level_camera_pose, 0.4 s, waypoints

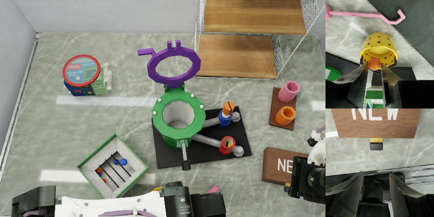R 346 761 110, 5 97 24, 98 0 -20, 44. L -4 782 78, 3 100 1, -75 3 -66, 20. Camera 869, -3 90 43, 100 3 0
R586690278505597524598500480044 L499696270503600501425503434020

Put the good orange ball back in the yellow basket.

L497701270499600501425500434018
